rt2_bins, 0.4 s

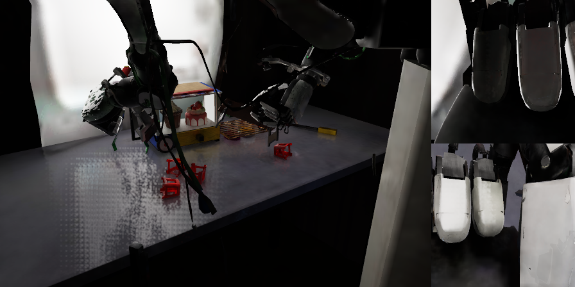R 334 -19 143, 78 12 -62, 56 -58 59, 4, tips 41 85 64, 42 55 69, 27 74 5, 41 73 -7, 56 69 -19. L 466 250 145, 60 -77 -20, 78 62 -4, 52, tips 33 -111 76, 36 -34 79, 19 -74 13, 33 -75 -3, 47 -74 -14. Camera -288 583 412, 73 -56 -38, -61 -79 0

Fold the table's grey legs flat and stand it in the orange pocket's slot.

0 129 122 136 146 153 105 255 128 128 128 128 128 128 128 128 128 128 128 128 128 128 128 88 111 135 108 119 127 169 129 133 127 128 123 127 128 128 128 128 128 128 128 128 128
